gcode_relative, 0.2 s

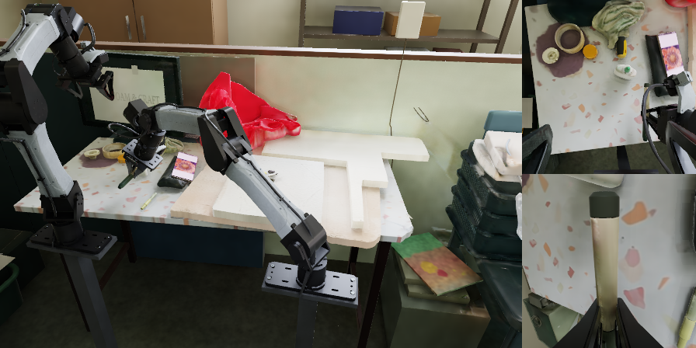R 243 259 75, 6 53 -84, 0 -84 -54, 14. L 273 357 302, 46 -1 -89, 1 -100 1, 98. Camera -603 -332 630, 84 19 -50, 23 -97 1

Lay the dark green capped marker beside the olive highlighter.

T1 G91 G1 X0.7 Y1.8 Z-4.4 A0.3 B0.0 C-0.2 S5.3
T2 G91 G1 X0.0 Y0.0 Z0.0 A0.0 B0.0 C0.0 S98.2
